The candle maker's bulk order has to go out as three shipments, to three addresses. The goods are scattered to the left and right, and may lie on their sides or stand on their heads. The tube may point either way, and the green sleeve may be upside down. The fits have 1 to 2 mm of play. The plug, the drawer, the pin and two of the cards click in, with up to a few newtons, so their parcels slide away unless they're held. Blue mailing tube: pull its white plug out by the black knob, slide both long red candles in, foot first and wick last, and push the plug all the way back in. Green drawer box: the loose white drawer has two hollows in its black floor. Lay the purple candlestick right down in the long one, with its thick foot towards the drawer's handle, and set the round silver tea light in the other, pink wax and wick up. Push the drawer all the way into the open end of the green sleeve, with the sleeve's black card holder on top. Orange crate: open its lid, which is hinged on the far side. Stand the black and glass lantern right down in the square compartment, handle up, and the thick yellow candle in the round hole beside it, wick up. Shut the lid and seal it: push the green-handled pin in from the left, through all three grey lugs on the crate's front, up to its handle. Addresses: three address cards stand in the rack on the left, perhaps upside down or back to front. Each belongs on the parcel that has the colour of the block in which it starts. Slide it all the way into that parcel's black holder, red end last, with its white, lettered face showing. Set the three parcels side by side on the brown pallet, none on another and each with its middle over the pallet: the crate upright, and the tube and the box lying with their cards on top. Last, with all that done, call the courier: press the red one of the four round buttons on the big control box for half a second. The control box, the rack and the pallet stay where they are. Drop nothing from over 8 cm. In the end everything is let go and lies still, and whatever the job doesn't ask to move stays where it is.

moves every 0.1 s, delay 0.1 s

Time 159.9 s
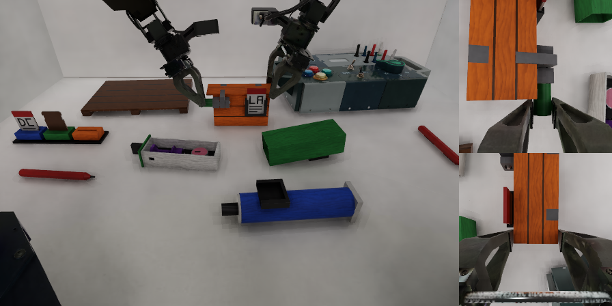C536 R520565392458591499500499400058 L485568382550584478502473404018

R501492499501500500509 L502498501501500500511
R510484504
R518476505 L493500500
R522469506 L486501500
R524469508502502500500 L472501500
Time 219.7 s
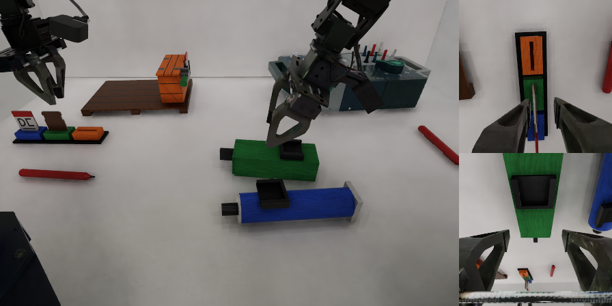C536 R516564346458590506513500599067 L413560372507600498496498400021

R500502501 L485505507501499506500
R499502501 L485506506501499505500
R499502501 L486506507501499505500
R499501502 L489504506501499504500
R500502501 L492504505
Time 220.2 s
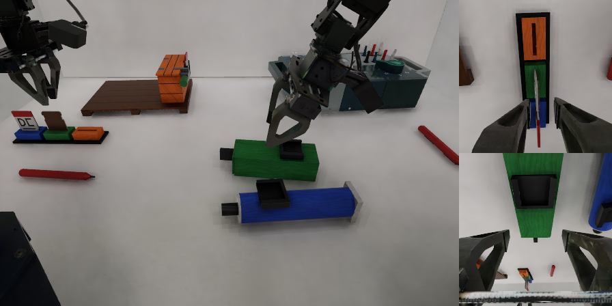C536 R516564347458590506513500599067 L409561372501600498497498400021

L494504505
L495504505
L495504504
L495504504
L497502503
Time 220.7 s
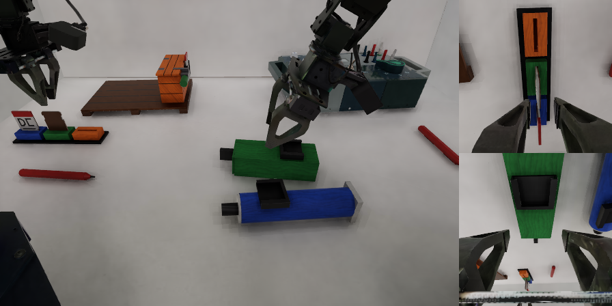C536 R516565347458590506513500599067 L408561373500600498497498400021

L497501502
L498501501
L497501500
L498500500
hold
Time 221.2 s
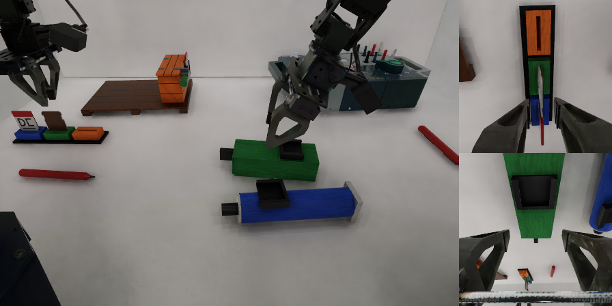C536 R516565347458590506513500599067 L407562374499600499497499400021

hold
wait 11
L500507498500500499505
L499514494501500499505
L499513494
L500514494
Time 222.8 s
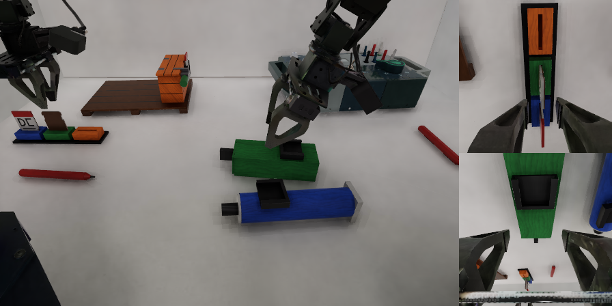C536 R516565347458590506513500599067 L407563374499600500498500400025

L502515495
L502515496
L502512496
L502511496
L501511498
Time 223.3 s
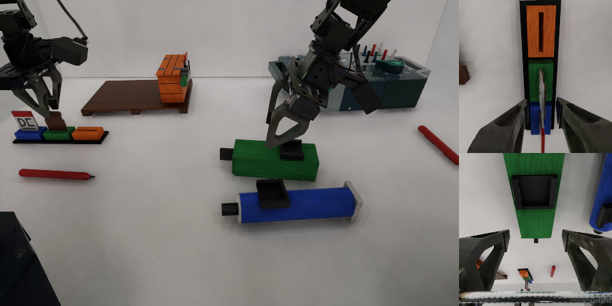C536 R516565347458590506513500599067 L407568374500600501499501400025

L501511498
L502510500
L501507501
L501504501
L501502500
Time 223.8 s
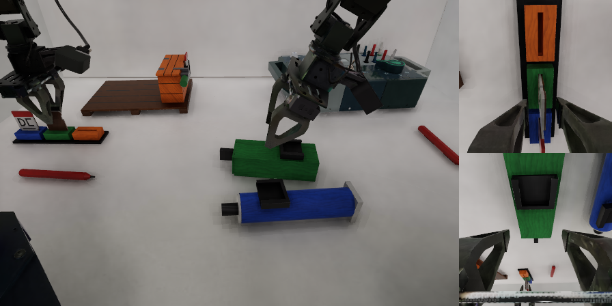C536 R516565347458590506513500599067 L407572373500600499499499400025

hold
hold
L501500502502502500474
L500499504502501500474
R499484500498499501500 L500494503502500501488
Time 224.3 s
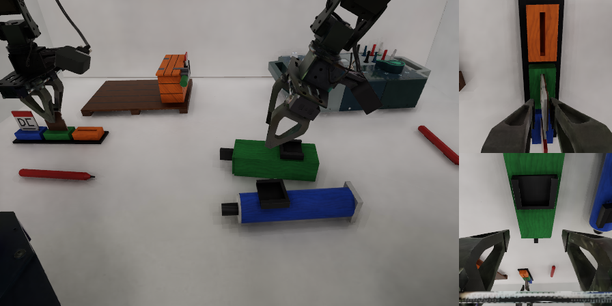C536 R516565347458590506513500599067 L407572374500600501498501400003

R500470500496498502500 L499488502
R501459502496498503500 L500484503
R501455504495498504500 L500481504
R502454505494498505500 L500481504
R502454505493498505500 L500483504
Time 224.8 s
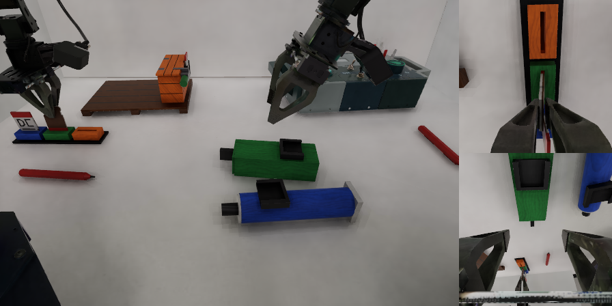C536 R516550347454589497510509599067 L406569374500600500498500400003

R503454507491498506500 L501482501
R503454507490497507500 L502481498500500500498
R504457507490497507500 L502482497
R504457509487497509489 L516476494501503493498
R504456510485496510489 L531468492503506486498
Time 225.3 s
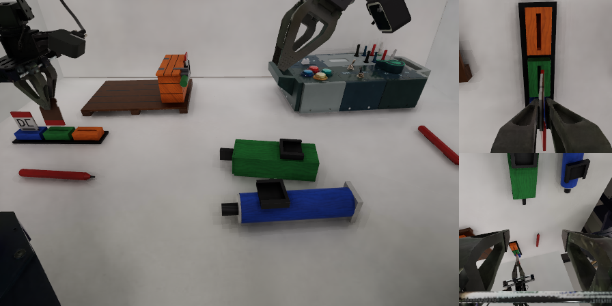C536 R517534349447583482504523597065 L407563373501600500497500400003

R505466509485496510493 L539471488503506485498
R504475508486496509500 L541477487502505486498
R504480507487496508500 L542483487502504488498
R503483507487496508500 L545485488502505488498
R503487507487496508500 L546487487502505488497
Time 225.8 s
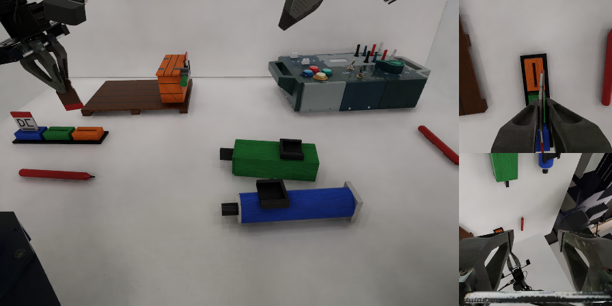C536 R519521352438568461493545589056 L424553370522597504490506401003

R503488507488496508500 L545489486501505489498
R503490507488496508500 L545490485501505489498
R503493506488496508500 L545490485501505489498
R503495506488497508500 L546490485502505489498
R502498506488497508500 L545491485501505489498
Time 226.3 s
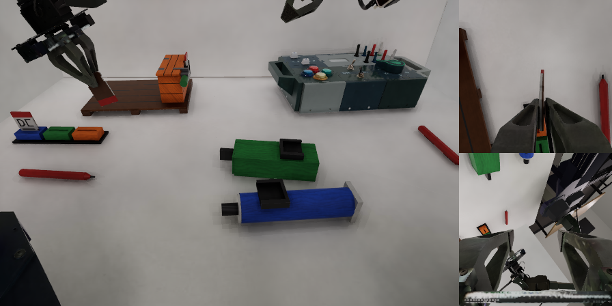C536 R521518354435554447484559579056 L440549366537593505485511402003

R501501506488497508500 L545491485501505489498
R502502505488496508500 L545492485501505490498
R501506503488496509500 L545493485501505490498
R501509503488496509500 L545493485502505489498
R501512503488496508500 L544493484501504489498
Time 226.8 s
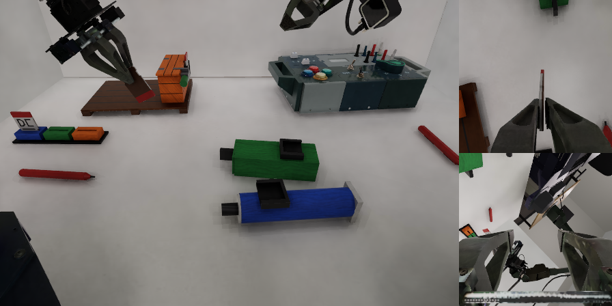C536 R522521356433535435473570566056 L459546361551586504480517403003

R500518502488497508500 L544493485501504489498
R497524499488497508500 L544493485501505490498
R497527499488497508500 L544494484501504489498
R495531497489497507500 L544494484501504489498
R494533495491497506500 L544494483501504489498
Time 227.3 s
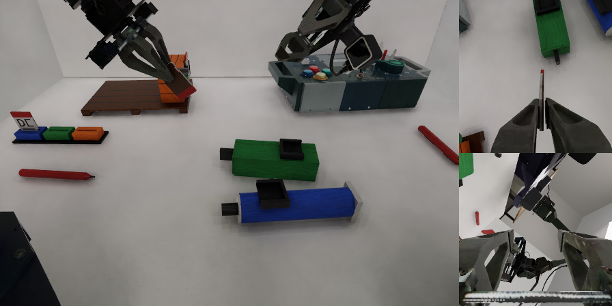C536 R521532356433515427461577551056 L477543357564577504477523405003

R492535493492497505500 L543494484501505489498
R493520494495498503500 L543495483501505488498
R494507496497498502500 L540497484500504489498
R496498499 L535500485499504490498
R497497499 L529501487498504492498
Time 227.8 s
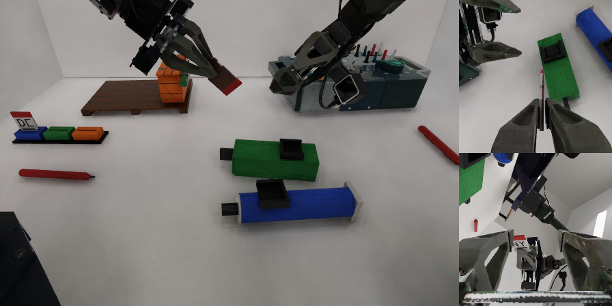C536 R520543354435506425457579544056 L495540353576565502475532408003

R497497499 L517502490498502495498
R497497498 L515502490498502495498
R497497499 L514501490498503494498
R498497499 L515501489498503494498
L513501490499503495498
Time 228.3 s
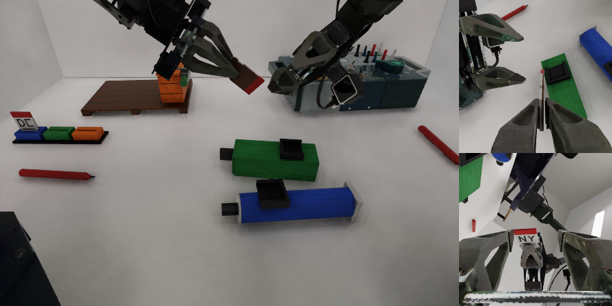C536 R519543354435505424456579543056 L503539351581558500475535410003

L512502490499503495498
L511502490498503495498
L511503490497502496498
L510502490498502496498
L508503491498502497498
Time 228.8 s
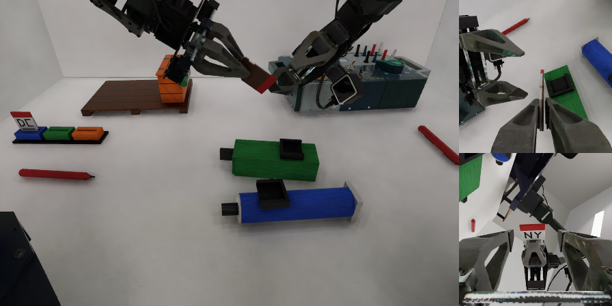C536 R519543354435505424455579543056 L507539350585552499475538411003

L505503492498502498498
L503503492498502499498
L502503493
L502503493
L502502493
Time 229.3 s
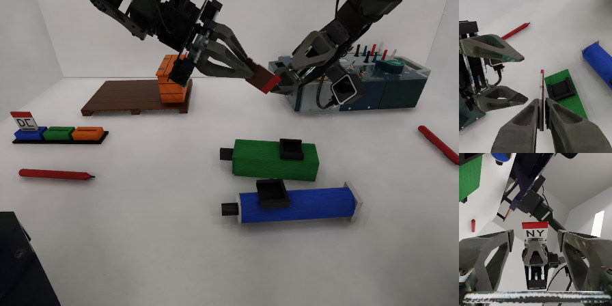C536 R519543354435505424456579543056 L508539349586551498475538411003

L502502494
L501502496
hold
hold
hold
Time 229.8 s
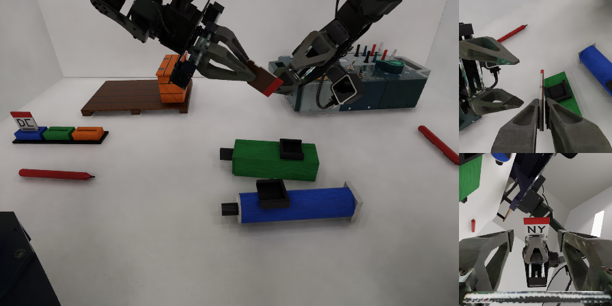C536 R519542354435505424456579543056 L509539348586551496474537411003

hold
R498500495499500501500
R495500490498500503500
R496501491498500503500
R494499491
R494498492501500501500
R493498492
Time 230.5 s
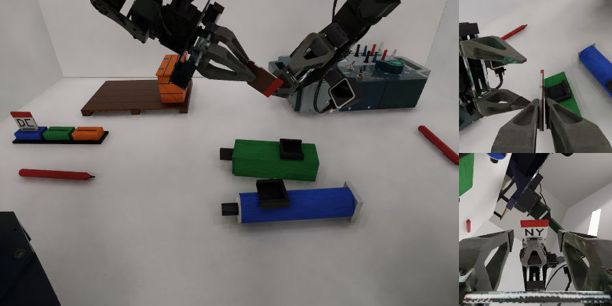C536 R517542350435502424454578541056 L509539348586551496474537411003

R495499494
R495501495
R495503495
R494503493
R494503493
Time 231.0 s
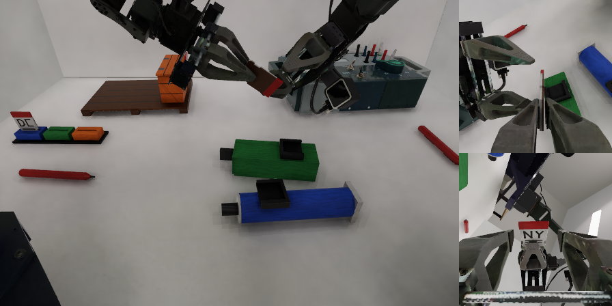C536 R515542348435502424453578542056 L509539348586551496474537411003

R497503495
R498502497
hold
hold
hold
hold
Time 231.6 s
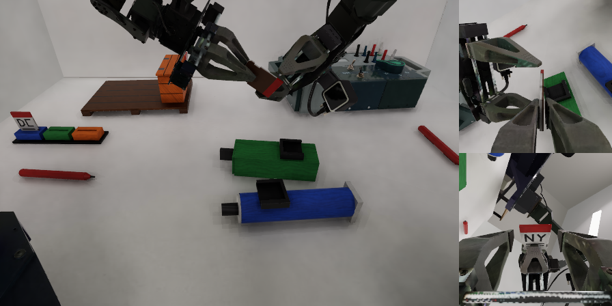C536 R514542347436502424453578542056 L509539348586551496474537411003

hold
hold
hold
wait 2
R501501500500501500472
R500501499500500500472
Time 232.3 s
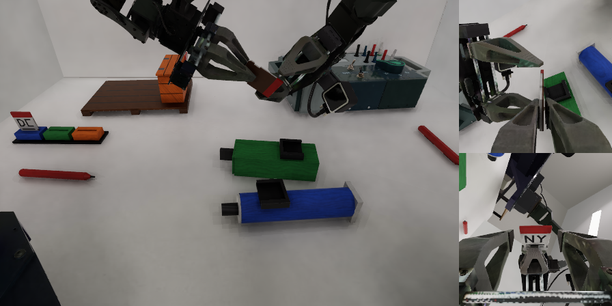C536 R514543347435502424453578542044 L509539348586551496474537411003

R500500501500501500485
R500499501500500500490
R500500500500500500490
R500500500500501500490
hold
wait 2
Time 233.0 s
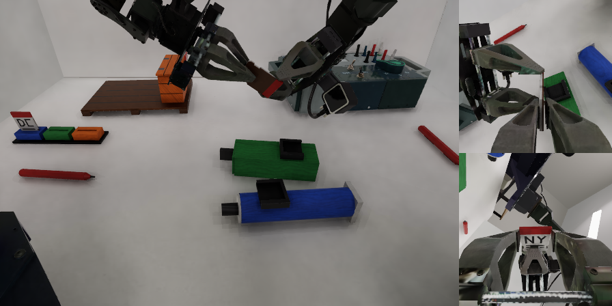C536 R514543347435502424453578542039 L509539348586551496474537411003

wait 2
L500500500499499500516
R501500501 L500499501500499500516
L493495501500500500511
L486492500
L475484502
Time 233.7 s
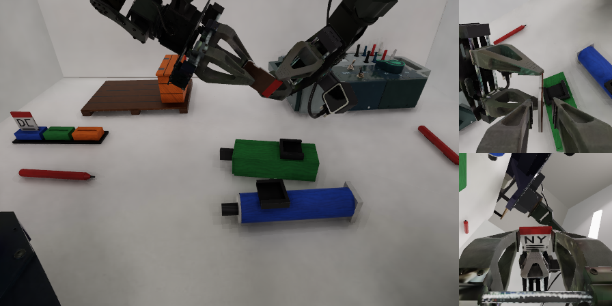C536 R514543347435502424454578542039 L508539347586551495473537411017

L466479504
L471482504
R515501500 L488497502497496505500
R530500500 L503511500492494510500
R526500501 L506510498495496508500
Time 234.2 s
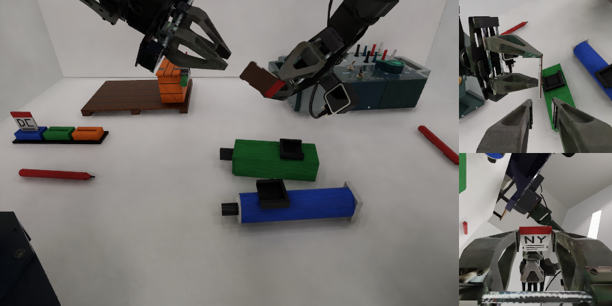C536 R516543346435502424453578542039 L499535348585553497476532408017

R518501500507503496490 L511516499495496509500
R511504497514504492490 L514525501493494512500
R511506496517505491490 L517534501492494513500
R514507497517506491490 L518537501493495512500
R513507498513505492490 L514530502494496509500
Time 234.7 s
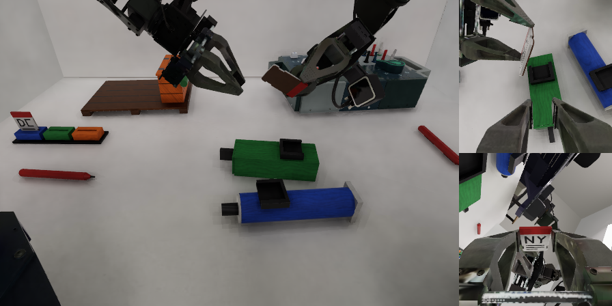C536 R525544346432522430463572559039 L505547347574567495481515403017

R513508497512505492490 L513531502495496508540
R514509497512505492490 L512534504496496508540
R514509497512504493490 L512533503496496507536
R516509498513505493490 L510534503496497506517
R516511496513505492490 L509537503497497506506
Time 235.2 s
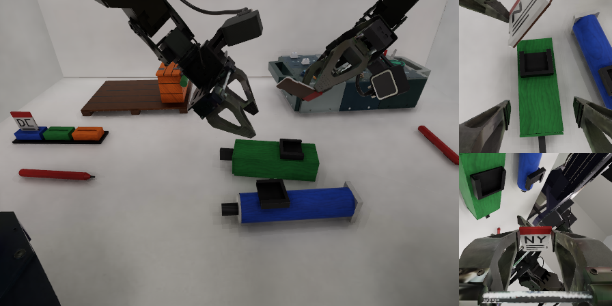C536 R530546346431540440474564573039 L510561346567574493485505401063

R515510497512505492490 L508534503497497505500
R518512496514505491490 L505521502499498503500
R521515496516506491490 L502508503
R523517496518507489490 L501501504
R524518497519507489490 L501499504
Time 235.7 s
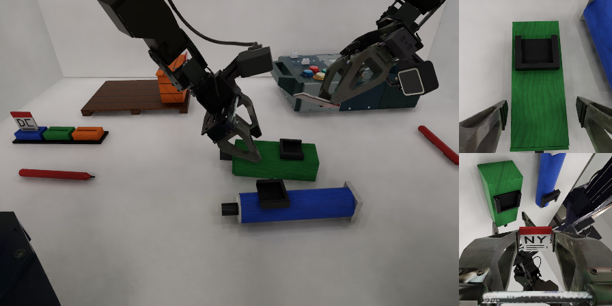C536 R537550345433561458488547587039 L512571346564577492489499401066

R523520496519507489490 L501499504
R523522495518507489490 L501499503
R521522495517507489490 L500499503
R518521496515506490490
R514519497512505492490
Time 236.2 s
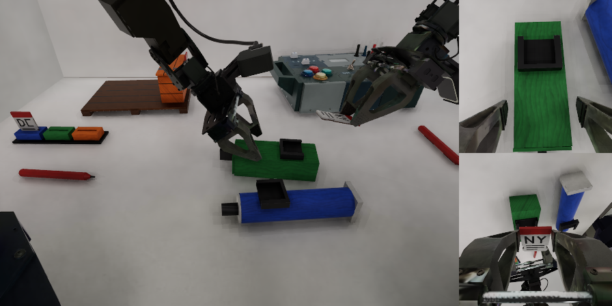C536 R547557343442581488504517598039 L512571347563577493488501401066

R510518497508504494490
R507517498506504495490
R506516498505503496490
R505515497504502496490
R504514497504502497490
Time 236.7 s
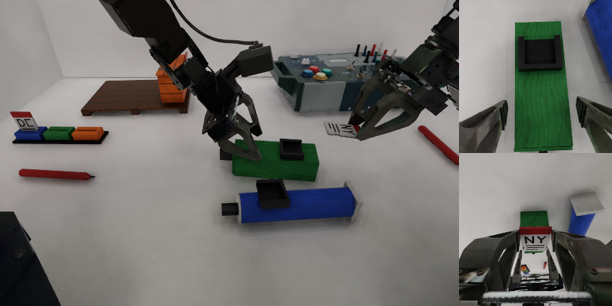C536 R551562343448585501510505599039 L512571347563577493488501401066

R504514497504501497490
R503514496503501496490
R502511496501501497490
R500508496
R499507496
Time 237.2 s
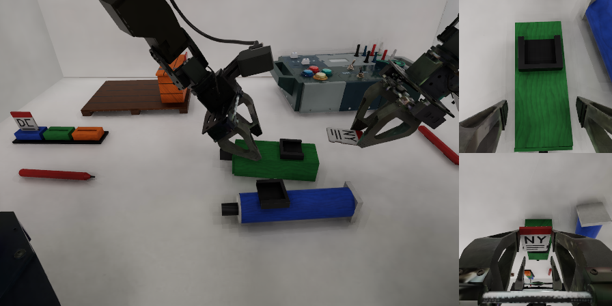C536 R552565344451587508513499599039 L512571347563577493488501401066

R499506495
R499506495
R499506495
R500506496
R500505497
R500503498
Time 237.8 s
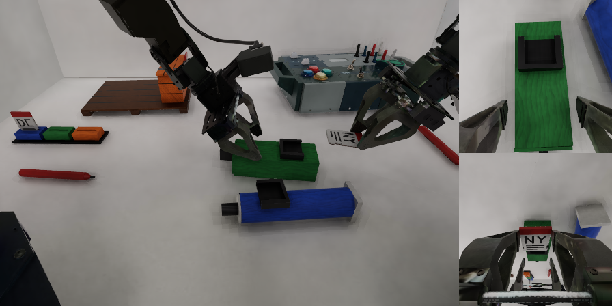C536 R552566343451587507513499599039 L512571347563577493488501401066

R500502498
hold
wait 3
L502503499
L505504499
L505506498
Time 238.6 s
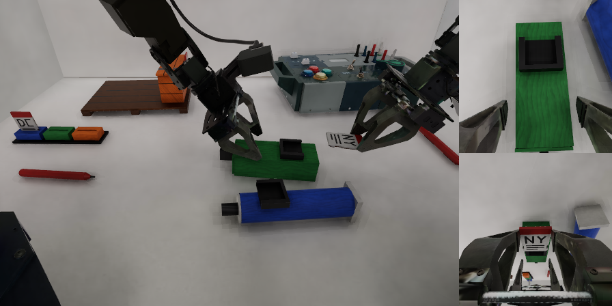C536 R552566343451587506512500599039 L513571347564577494488501401066

L505507498
L504509497
L505509498
L504510498
L505509498
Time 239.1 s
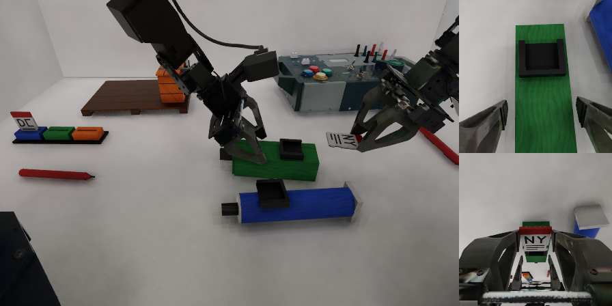C536 R552566343451587506512500599039 L515573347564577493488501401066

L505509498
L505509498
L504509498
L505509498
L505509498
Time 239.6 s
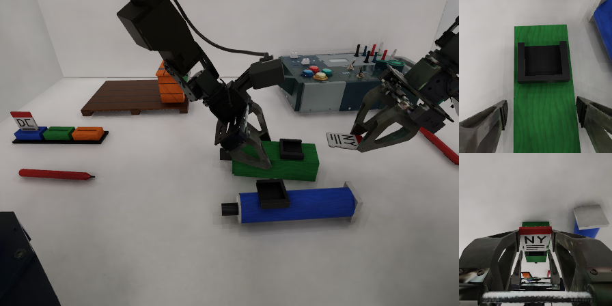C536 R552566342451587506512500599039 L517576347564577493488501401066

L505510498
L505507498
L502506498
L500504498
L500503499
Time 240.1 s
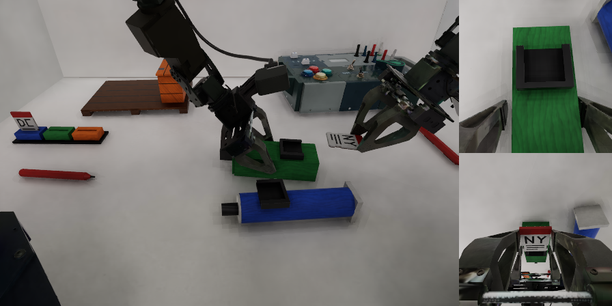C536 R552566342451587506512500599039 L519578347564577493488501401066

L500503499
L499504498
L500502498
hold
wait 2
R500501500 L499499499499500500479
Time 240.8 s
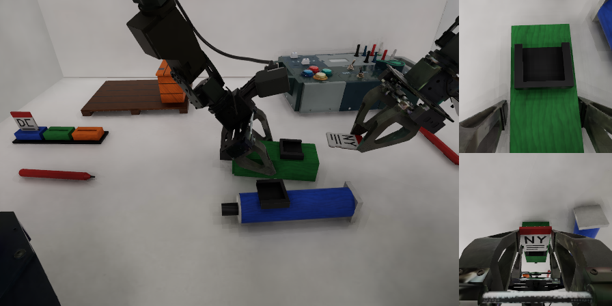C536 R552566342451587506512500599039 L519579346563577493488501401066

R500502499 L500498499500500500479
R495505501 L499499499499500500488
R491508502 L500499500499500500489
R488508502 L500499500499500500489
R489507501 L500499501500500500489
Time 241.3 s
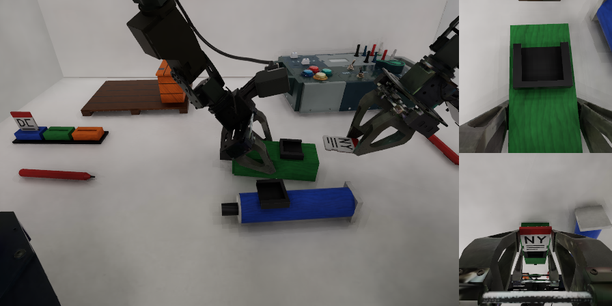C536 R550568342451587506512500599039 L519579346563577493488501401057

R491505503
R492505503
R492505503
R492503505
R494503504 L500500501
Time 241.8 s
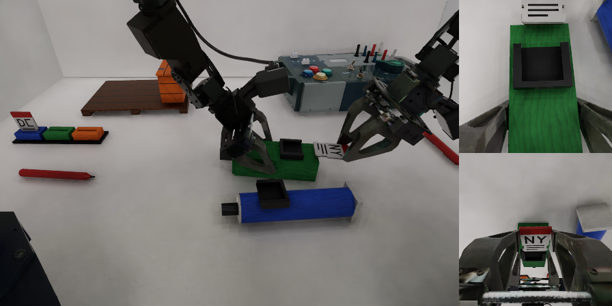C536 R547571342451587505512501599039 L519579346563577493488501401057

R496501505
R498500505
R498499505
R499499505
R498498506
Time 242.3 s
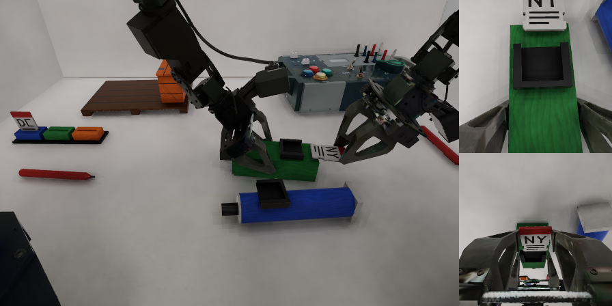C536 R546572342451587505512501599039 L519579346563577493487501401057

R498498505
R499499504
R500499502
hold
hold
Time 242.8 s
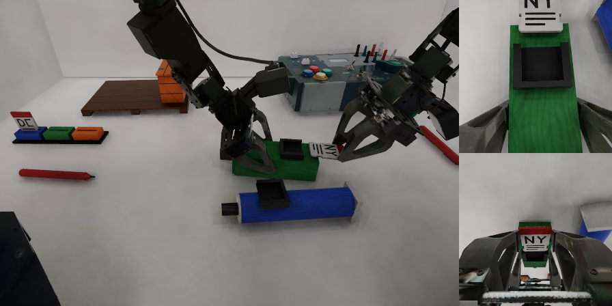C536 R545571343451587506512500599039 L519578346563577493487501401057

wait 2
R497500501499500499490
R494500501499500498490
R492500500498499496490
R494500500498499497490
R497500501
hold
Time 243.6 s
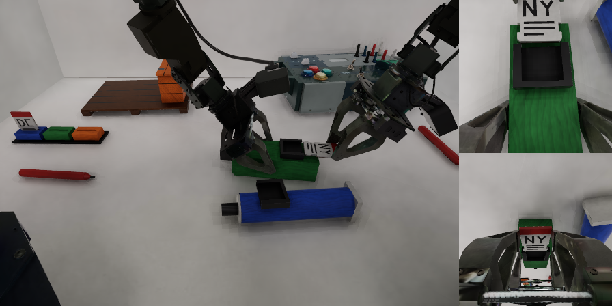C536 R543571344454589504512501599039 L519578346563577493487501401057

hold
hold
hold
hold
hold
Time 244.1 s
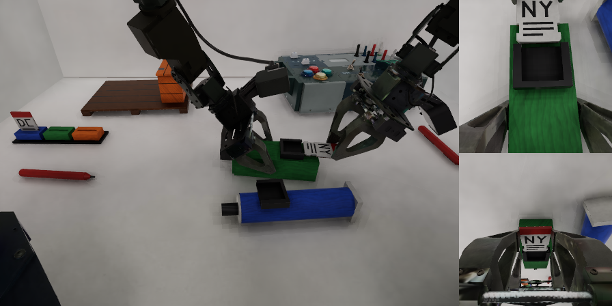C536 R543571344454589504512502599039 L519578346563577493488501401057

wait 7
R499501499
hold
hold
hold
hold
R499501498
hold
hold
hold
hold
R499500500
R498501499
R498501500
R498501500
R498500501
R497500500
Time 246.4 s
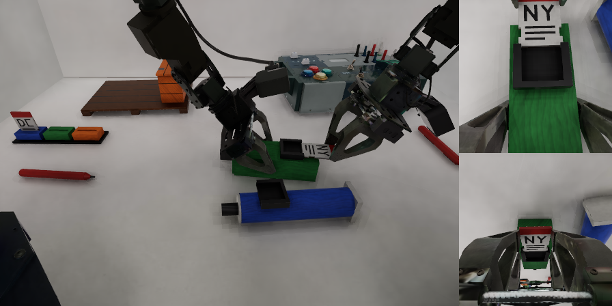C536 R542572344454589504512502599039 L519579346563577493487501401057

R494500500
R491500501
R490499501
R487499501
R485498502
R488498502
